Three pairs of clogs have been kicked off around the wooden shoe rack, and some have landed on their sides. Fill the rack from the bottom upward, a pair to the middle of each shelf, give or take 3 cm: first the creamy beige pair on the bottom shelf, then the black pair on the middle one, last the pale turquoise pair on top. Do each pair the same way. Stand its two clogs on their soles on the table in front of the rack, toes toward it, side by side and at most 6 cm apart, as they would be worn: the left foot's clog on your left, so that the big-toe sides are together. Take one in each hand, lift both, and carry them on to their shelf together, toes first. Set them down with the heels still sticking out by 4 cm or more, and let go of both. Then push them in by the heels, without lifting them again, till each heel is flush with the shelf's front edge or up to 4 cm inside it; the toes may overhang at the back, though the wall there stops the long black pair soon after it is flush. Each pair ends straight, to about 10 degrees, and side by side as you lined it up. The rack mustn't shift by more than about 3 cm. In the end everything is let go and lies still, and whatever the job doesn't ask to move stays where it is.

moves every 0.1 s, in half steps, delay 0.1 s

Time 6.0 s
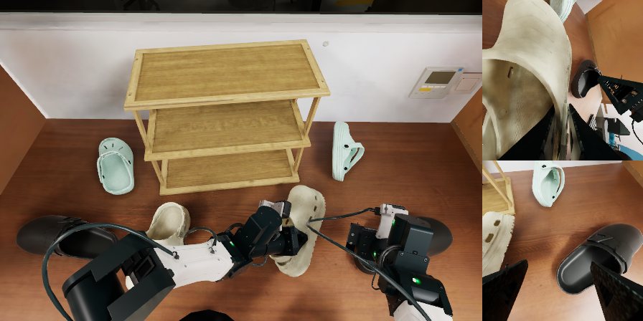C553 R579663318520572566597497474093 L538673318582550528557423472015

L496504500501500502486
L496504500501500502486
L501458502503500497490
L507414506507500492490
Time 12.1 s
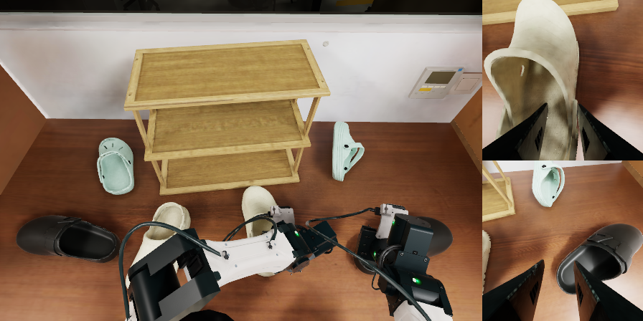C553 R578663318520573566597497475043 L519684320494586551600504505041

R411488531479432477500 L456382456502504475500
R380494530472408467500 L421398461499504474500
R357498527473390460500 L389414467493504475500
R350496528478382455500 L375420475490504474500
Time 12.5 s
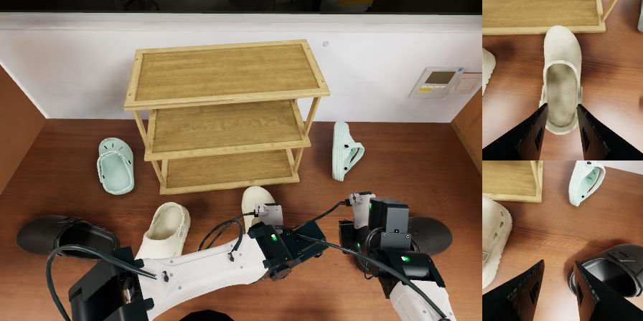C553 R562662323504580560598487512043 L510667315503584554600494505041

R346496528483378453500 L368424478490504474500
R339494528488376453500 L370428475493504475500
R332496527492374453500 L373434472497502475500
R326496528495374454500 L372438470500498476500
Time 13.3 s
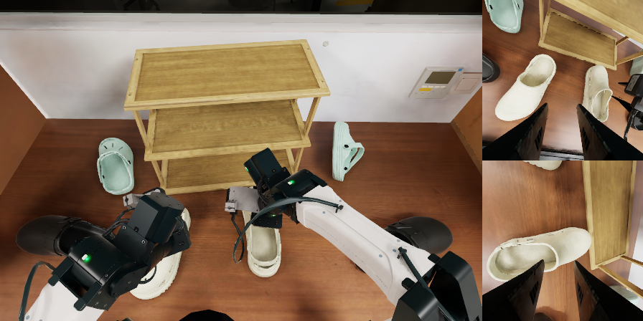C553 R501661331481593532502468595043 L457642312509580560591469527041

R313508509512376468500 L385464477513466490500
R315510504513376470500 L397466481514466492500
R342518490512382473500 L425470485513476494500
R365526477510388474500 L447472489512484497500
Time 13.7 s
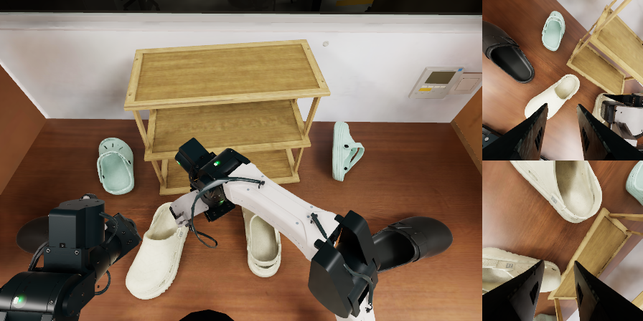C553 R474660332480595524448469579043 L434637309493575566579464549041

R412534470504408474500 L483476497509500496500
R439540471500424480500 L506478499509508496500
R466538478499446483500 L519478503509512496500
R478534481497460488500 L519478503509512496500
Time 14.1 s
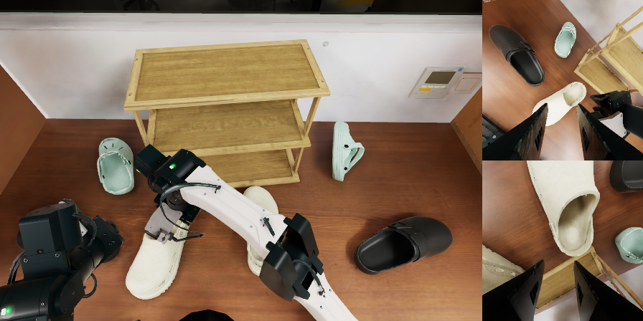C553 R456664327483597516412477541043 L425636307485574566573463558041

R486526484497474493500 L517478503509510496500
R492522486498484495500 L517478503509510496500
R495520489497490497500 L514478502508508499500
R495520489496492495500 L510484502506506499500
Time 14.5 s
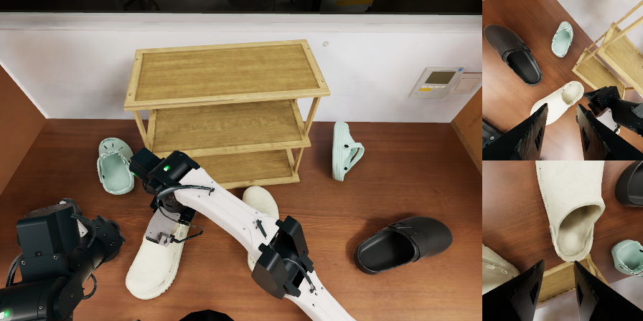C553 R455665327483597515407479531043 L426635307488572568574461555041

R499522487496494495500 L505492502
R497522488496494495500 L503498501
R501522487494496496500
R500520491494496496500
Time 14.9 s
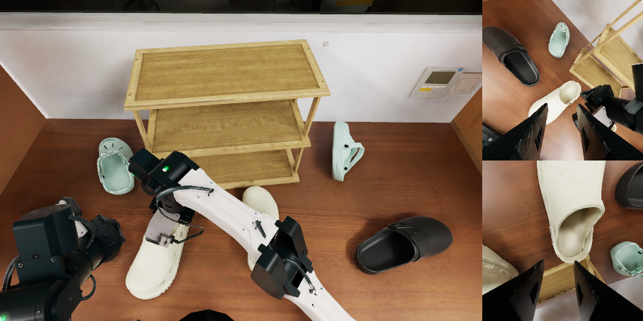C553 R454665326483597515407480529043 L427633307490571569575460553041

R501518493494498496500
R500510496
hold
R497490499
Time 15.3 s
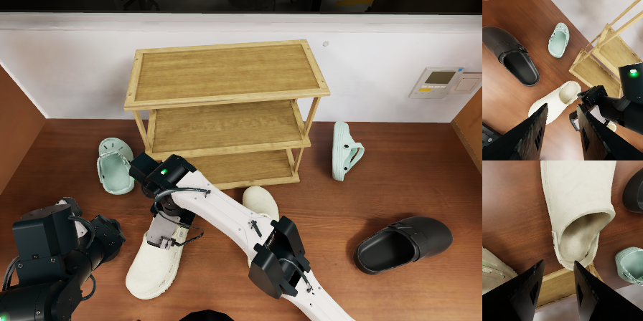C553 R455669325486598513406483528043 L427633307490571569575460552041

R498490501
R498490501
R496490502
R498494501
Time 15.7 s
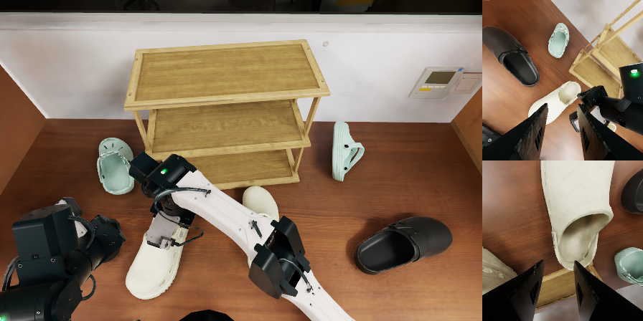C553 R454668325485598512406482528043 L427633307490571570575459552041

R500496500
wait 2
R513522490498500495500
R526546480495498489500
R520556482497498493500
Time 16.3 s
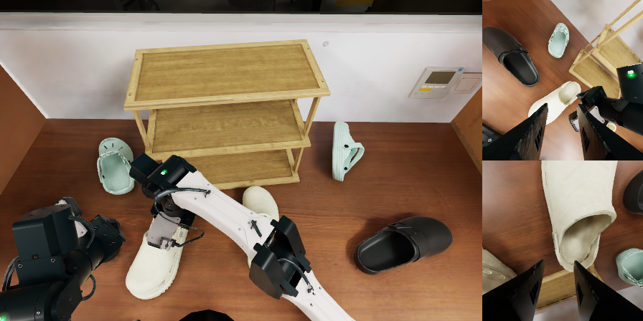C553 R455672324487599511405485529043 L427633307490571570575459552041

R507542490502496499500
R496528500507496506500
R491524504508496507500
R490514507508498507500
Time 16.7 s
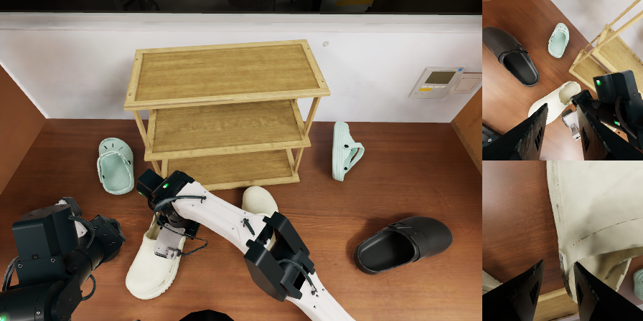C553 R456684323489599509405487528043 L427633307490571570575459552041

R489506509508498507500
R493494508507498506500
R499490503
R501490502
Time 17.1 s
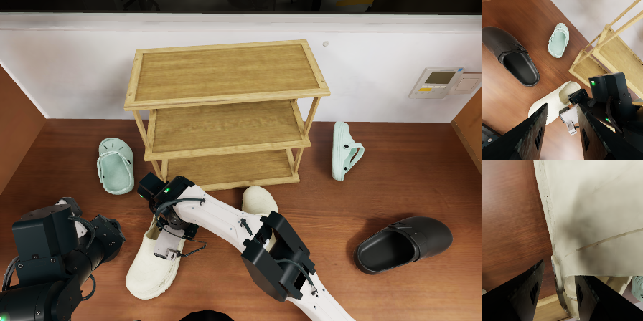C553 R454687324486598511405483527043 L427633307490571570575459552041

R501490502
R501490502
R503488501
R503488501
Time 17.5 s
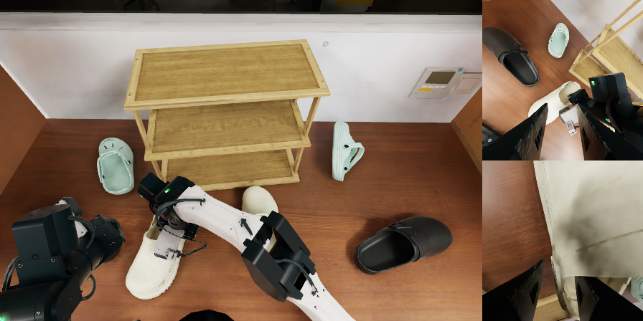C553 R454687324485598512405483526043 L427633307490571570575459552041

R501490502
R499492503
R501496502
hold
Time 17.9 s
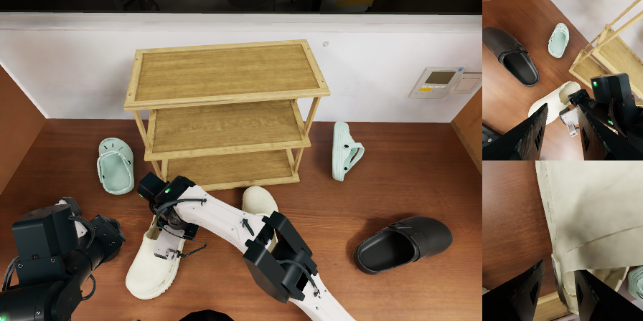C553 R454685324484598512405482526043 L427633307490571570575459552041

hold
hold
hold
R500500500500500500460
R500500500500502500460
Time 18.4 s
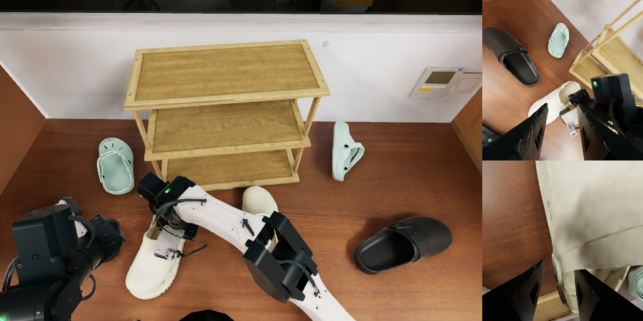C553 R454685324485598513405482526030 L427633307490571570575459552041

R500500500500502500483
R500502500498502501487
R498500501498502501487
R497500499498502501487
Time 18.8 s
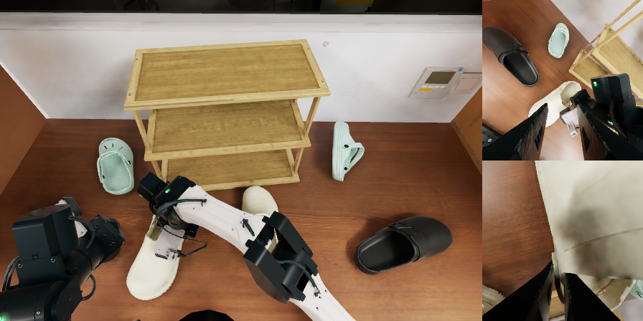C553 R454685324485598513405482525014 L427633307490571570575459552041

R490464507501502506490
R480426513505502511490
R484420509503502507490
R496434502499502503490
R503468497
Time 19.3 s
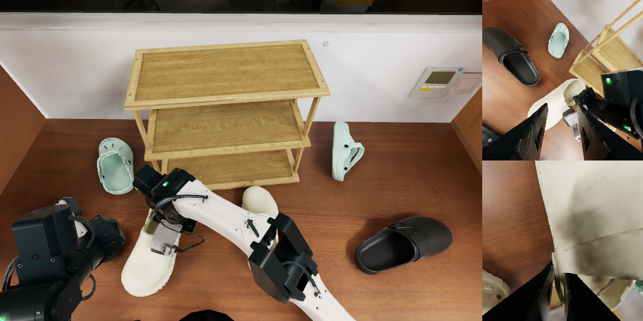C553 R454677325484598514405481525014 L427633307490571570575459552041

R496490502
R491500504
R491502504
R493502503
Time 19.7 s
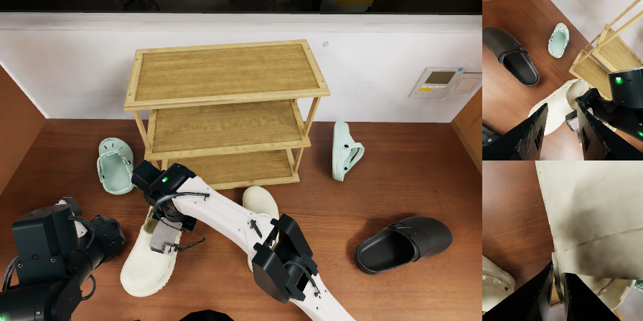C553 R455674324485598513405482525014 L427633307490571570575459552041

R493504503
R495506502
R498512501
R499514498
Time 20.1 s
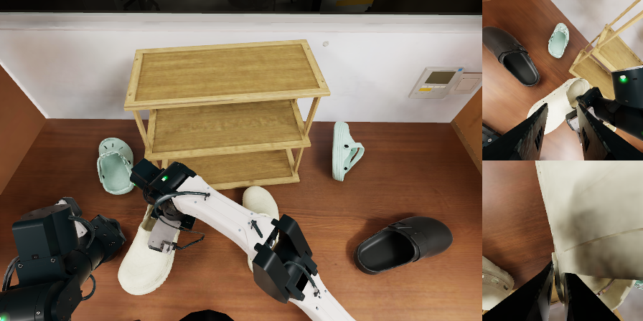C553 R454672325484598515405480526014 L427633307490571570575459552041

R499510498
hold
hold
hold
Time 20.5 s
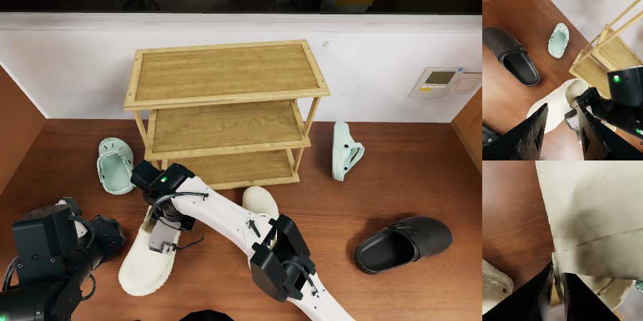C553 R454674324485598513405482526014 L427633307490571570575459552041

hold
R509490491497510499490
R520482482492522497490
R531484466485552496490
R535484456480578496490
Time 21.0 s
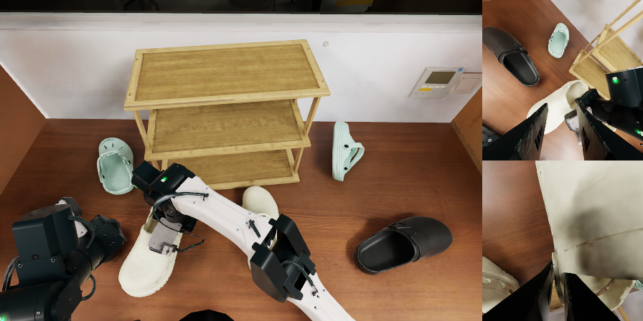C553 R455674323487599511406484530014 L427633307490571570575459552041

R539484445478604495490
R541480435478620495490
R534472430480630494490
R535472427479636492490
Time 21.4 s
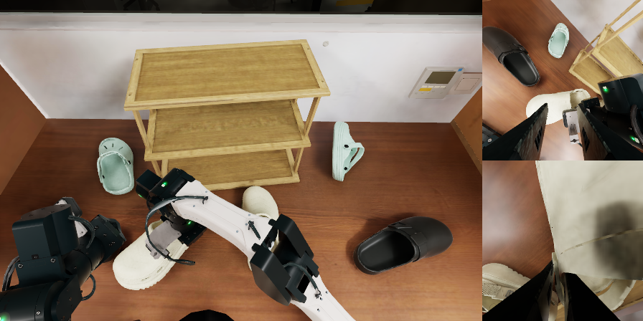C553 R460677316498600502433497574014 L427633307490571570575459552041

R529474423480638489490
R525478419479640488490
R518478417480640485490
R512478420479640483490
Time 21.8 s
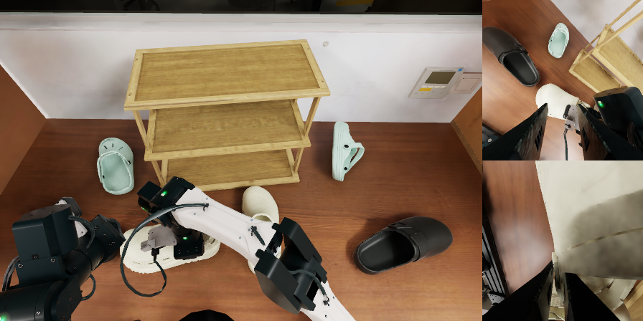C553 R464677307503599490494510599014 L427633307490571570575459552041

R505476438484638483490
R502476455487636482490
R501478493494630483490
R503482521503626483490
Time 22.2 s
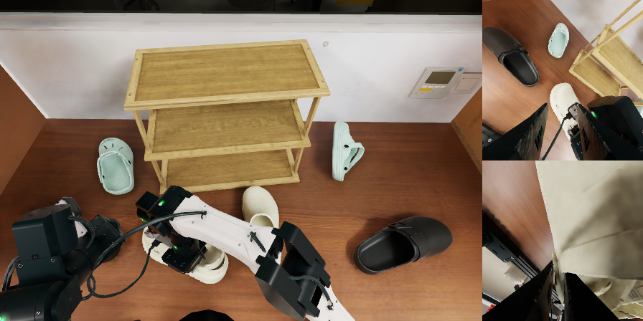C553 R464677300502598480558515580014 L427633307490571570575459552041

R511494548511614482490
R520504570516606482490
R519522577519584485490
R518538573521566488490
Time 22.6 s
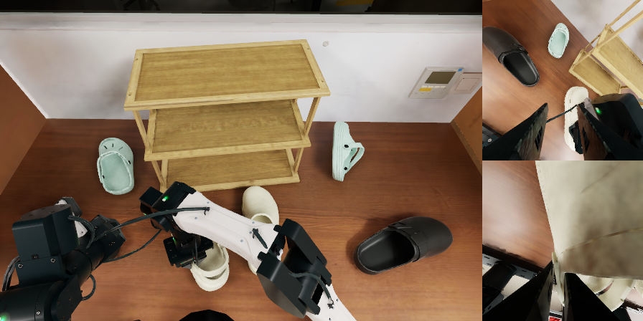C553 R465677305500598480592508538014 L427633307490571570575459552041

R510544552516540493490
R510546533512524492490
R517538519507512490490
R522530514506506489490
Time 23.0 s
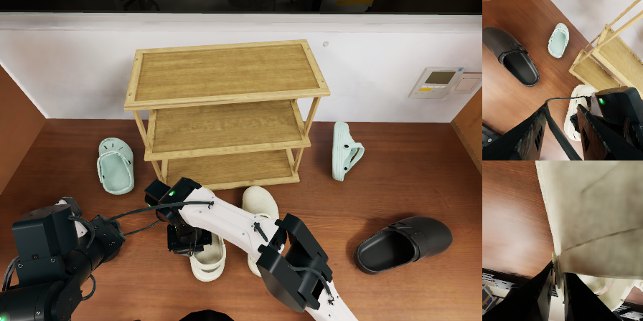C553 R463681313494599487598508517014 L427633307490571570575459552041

R525522511506504489490
R523520512507502490490
R523520512507502490490
R523518512507502490490
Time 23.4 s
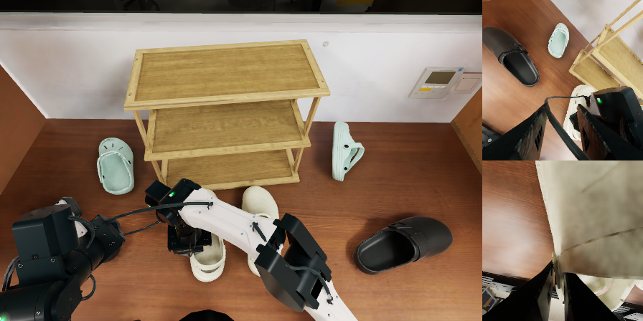C553 R463681313494599487598508516014 L427633307490571570575459552041

R520512511505502491490
R513506509
R507502506
hold
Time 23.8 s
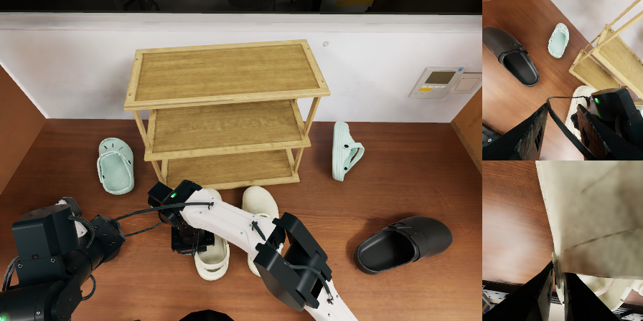C553 R466684314498599489599503515014 L427633307490571570575459552041

hold
hold
hold
R497498499498500501530
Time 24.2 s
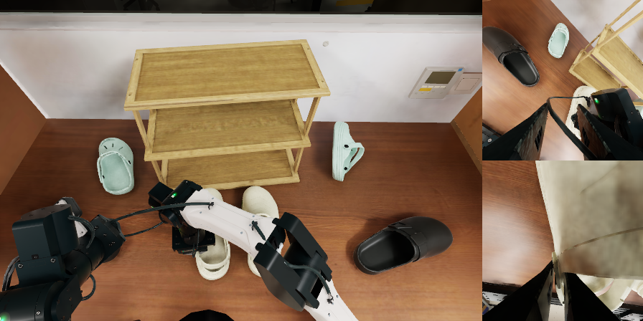C553 R466684314499599490599503515013 L427633307490571570575459552041

R497498499498498501530
R497496499499498503521 L503500501
R497496499
R494460505502498505500 L503502501
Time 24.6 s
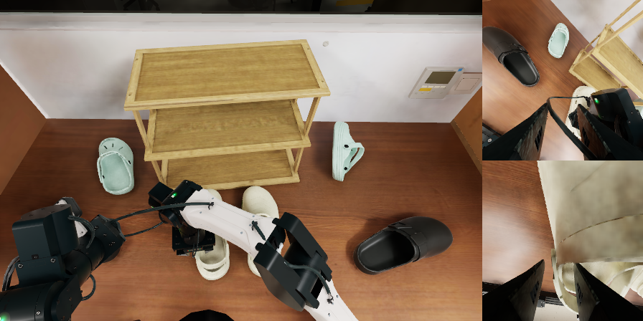C553 R466684314499599490599503515042 L427633307490571570575459552041

R488426512504498509500
R509412500502500505500 L511520500493504499500
R535418486500500500500 L522536499487508499500
R573434472505500496500 L539558500479514503500
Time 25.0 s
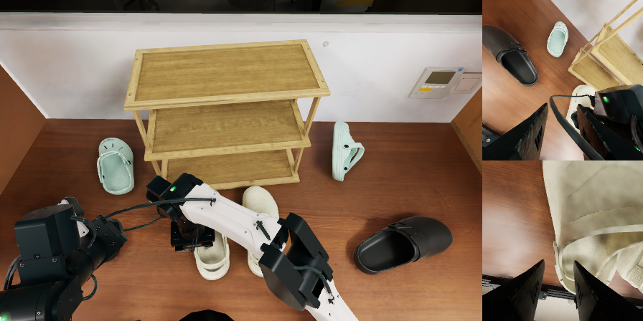C553 R468677314500599489599502514042 L429634307492572569576459551041

R593444467514498498500 L550568499474518505500
R618460475531500501500 L559578500472520510500
R631472489546502504500 L564580500474522516500
R644478503556506503500 L565580499479520521500
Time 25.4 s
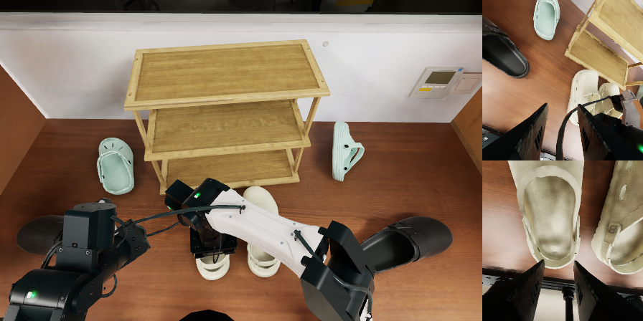C553 R483671309500600497599501513042 L440645308501580560585467542041

R649480514565510504500 L564576502483518525500
R642482524566516501500 L563570503491514528500
R638484528566520496500 L562564505497512528500
R615492532557520494500 L553556507503508527500
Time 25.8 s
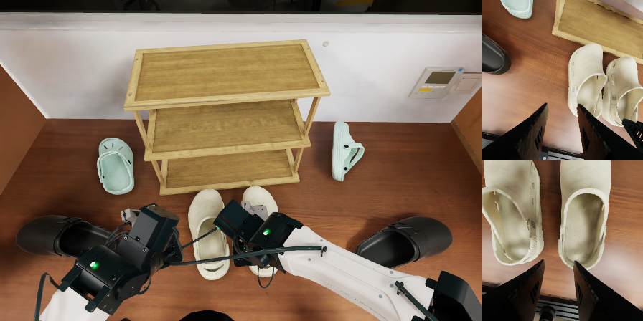C553 R503668309494596526600505507042 L453656308502586552593480529041

R603500530546520490500 L546548505508504523500
R571502532535516491500 L535540509511500519500
R545500532528510494500 L526536508512498517500
R523498522517504494500 L515524513511496510500
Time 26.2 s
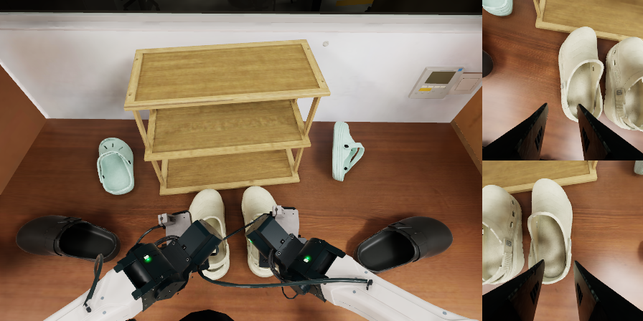C553 R519667314497585553600506496042 L466666309497585553598491520041

R518498510508502494500 L508516514511496506500
R512496503505500496500 L499508512509496505500
R510498502 L494508505505498506500
R507498501 L492508501503498507500
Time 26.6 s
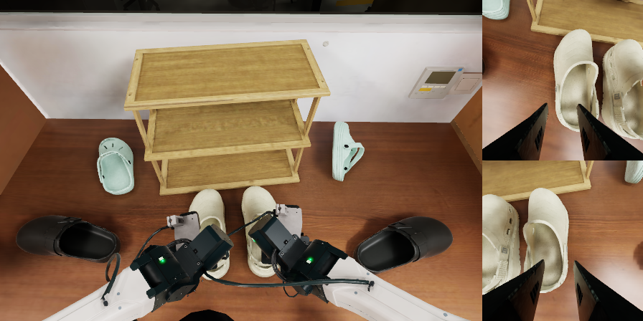C553 R520667316499583556600505494042 L469668311497582557598490520041

R507498501 L494506501501498506500
R504498500 L493506499501498506500
L494504501
L496504500
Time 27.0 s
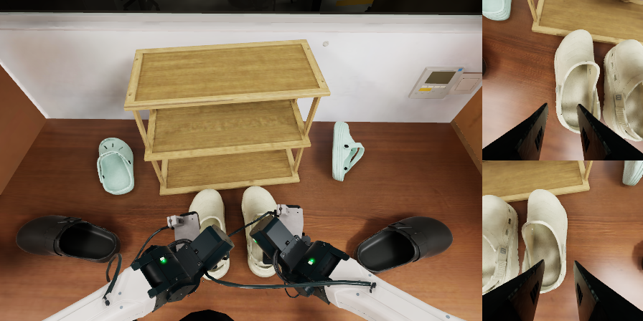C553 R521667316500582557600504495042 L468668311496582557598491520041

L496504500
L497502497
hold
hold
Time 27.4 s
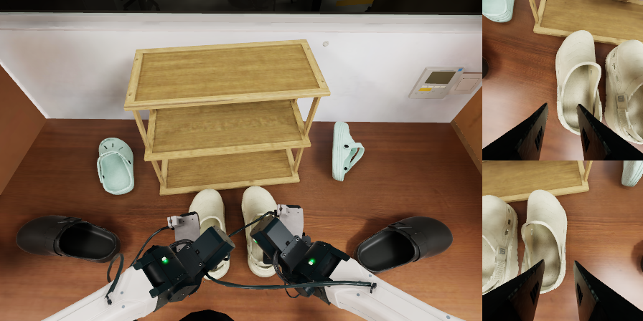C553 R521666316500582557600504495042 L468668311494581558598492521041

hold
hold
R506534499497498493500 L491532500495496509500
R512568497493498485500 L484564498491494515500
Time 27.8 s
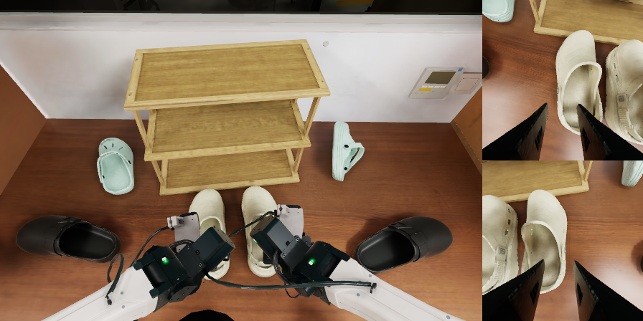C553 R521666316500582557600504495042 L468668311494581558598493521041

R513582501492498482500 L485576505493492514500
R512578508493498484500 L488564512498492510500
R506558519498498490500 L491546524502492504500
R504550524499498494500 L493540527503494501500
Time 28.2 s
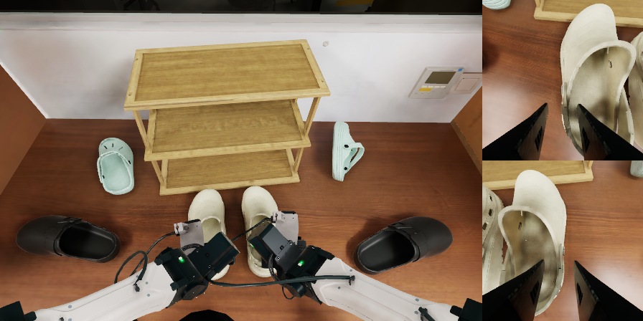C553 R522678317503582557600499496042 L466680311486583554597501523041

R503538525501498497500 L492530532504496498500
R501528526502498499500 L494524531504498498500
R502518514 L493516519
R502516504495498498500 L493510508
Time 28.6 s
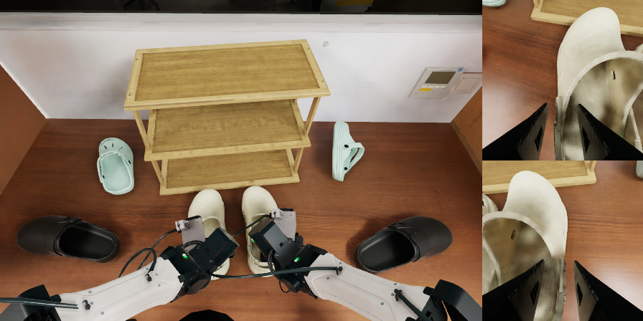C553 R521682323502580560600500496042 L467684316486581557596497527041

R501514497494498496500 L495506502
R501514497495498498500 L495506502
R500512496 L495506502
R498512496 L495506502
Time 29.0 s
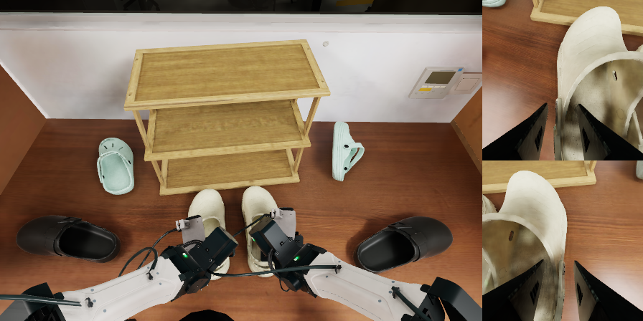C553 R522682323503580560600499496042 L466685317486581557596498526041

R498510496 L496506502
R499508498 L500506500
L500504500
hold
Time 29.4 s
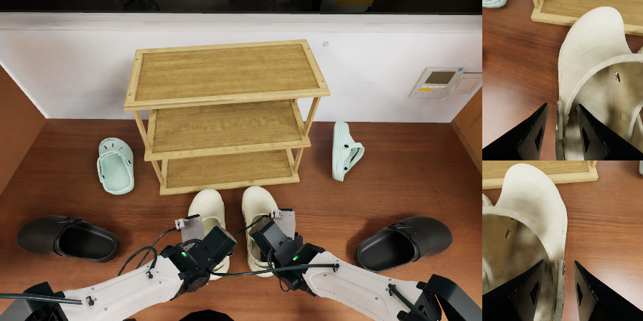C553 R522683323503581559600499497042 L466685317486581557596498526041

hold
hold
hold
R500500500500500500460 L501502497499500498460
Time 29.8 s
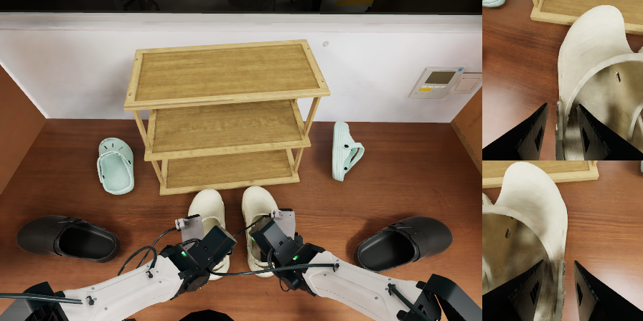C553 R522684323503581559600499497042 L466685317486581557597498526041

R500500500500500500460 L501502497499500498460
R500500500500500500483 L498502496498502501482
R500498500500502500486 L498504496497498499486
R500498500500502500486 L498502496499498498487
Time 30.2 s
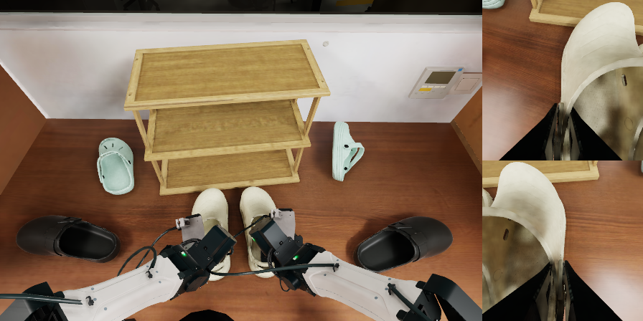C553 R522684323503581558600499497015 L466685317487581557597498525014

R500498500500502500486 L500502496499498498487
R495470509503500501490 L505474502501500497490
R491440515505498502490 L512448508505502496490
R498436514505496496490 L511442506503508503490
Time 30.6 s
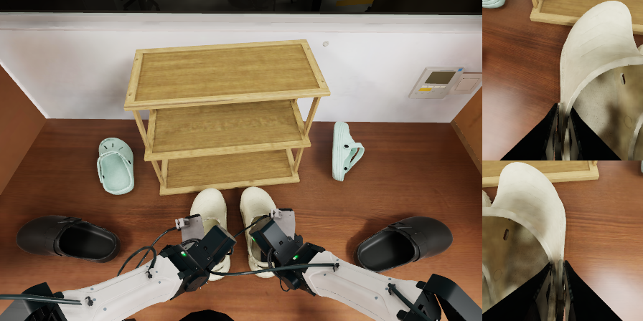C553 R522683322504582557600498497015 L465685316486582556597500525013

R505442515506492493490 L516440510507512506490
R498450521509494496490 L520444520512512501490
R493454523512496501490 L523448527514508498490
R488456523512498503490 L526450528515508495490
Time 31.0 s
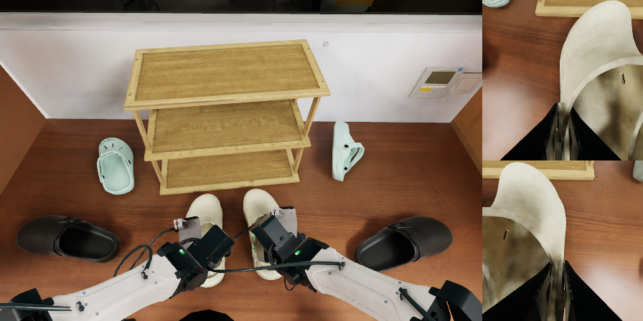C553 R524681321507584554600492500015 L463684313482584551597506523013

R488458521511498506490 L524450529515506495490
R488458521511500506490 L524452529517506494490
R488458521511500506490 L524452529517504494490
R489464520511500506490 L520458524515504495490
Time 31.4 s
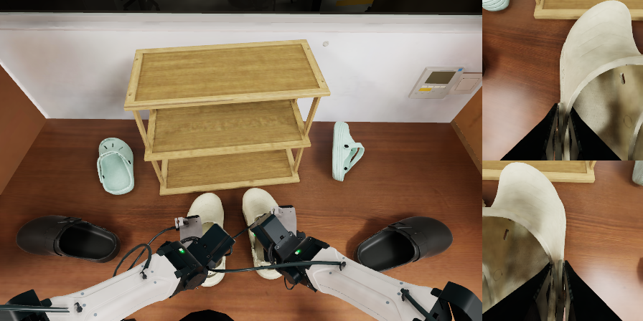C553 R523679322506583555600492501015 L464682314484584552597506521013

R497478512508500503490 L512472517512502497490
R501492506 L502486510507500501490
R502496504 L501494506
L502496504
